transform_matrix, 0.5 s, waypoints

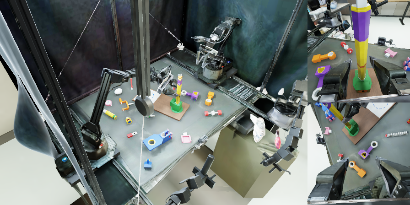R -22 -280 228, -2 66 -75, 87 -36 -34, 61. L -56 -69 148, -92 -31 -26, -32 95 -1, 42. Camera -682 661 1017, 54 -46 -71, -66 -75 0
right matrix: 0.493 0.870 -0.018 -0.022 0.657 -0.358 0.663 -0.280 0.571 -0.339 -0.748 0.228; gripper: 0.061
left matrix: -0.248 -0.316 -0.916 -0.056 -0.069 0.949 -0.309 -0.069 0.966 -0.013 -0.257 0.148; gripper: 0.042

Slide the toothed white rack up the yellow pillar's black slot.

right matrix: 0.494 0.869 -0.019 -0.022 0.655 -0.357 0.666 -0.280 0.572 -0.341 -0.746 0.227
left matrix: -0.244 -0.310 -0.919 -0.056 -0.088 0.951 -0.298 -0.067 0.966 0.008 -0.260 0.143; gripper: 0.036
